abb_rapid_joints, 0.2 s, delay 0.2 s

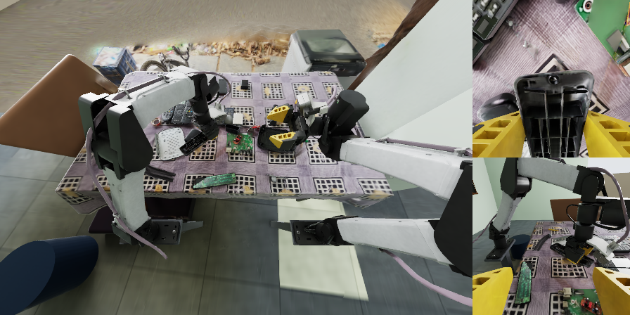R joints 6 90 42 42 -84 -5, 297 -111 231, 0 100 0, 100 0 -3, 75. L joints -25 130 114 -76 2 21, 390 126 65, -5 0 -100, -72 -69 4, 50. Camera 47 -4 555, 42 1 -91, 0 -100 -1
T_ROB_R: MoveAbsJ [6.1,89.7,41.5,41.9,-83.8,-4.5], vmax, fine, tool0;
T_ROB_R: g_MoveTo 75.3;
T_ROB_L: MoveAbsJ [-24.7,130.3,113.6,-76.3,1.8,21.5], vmax, fine, tool0;
T_ROB_L: g_MoveTo 49.6;

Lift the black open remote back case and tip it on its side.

T_ROB_R: MoveAbsJ [7.0,91.2,39.9,43.5,-82.8,-1.9], vmax, fine, tool0;
T_ROB_R: g_MoveTo 75.7;
T_ROB_L: MoveAbsJ [-22.1,117.3,109.4,-73.4,16.2,27.2], vmax, fine, tool0;
T_ROB_L: g_MoveTo 43.2;
